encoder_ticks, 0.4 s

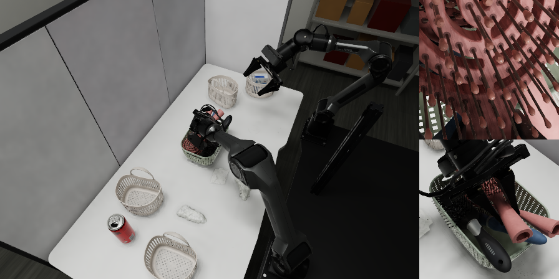R joints 3 65 -55 49 49 -74, 288 -185 292, 59 59 -56, 75 -65 11, 100. L joints -30 130 -104 -46 46 -75, 413 -76 120, 11 -67 -73, 92 -21 34, 22. Camera 137 558 897, 25 -56 -79, -91 -41 0
2085,2783,1417,2608,2602,1209,100,1711,3522,864,1525,2575,1195,22

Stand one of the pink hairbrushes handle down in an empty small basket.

2085,2783,1417,2608,2602,1209,100,1695,3479,810,1601,2627,1130,0
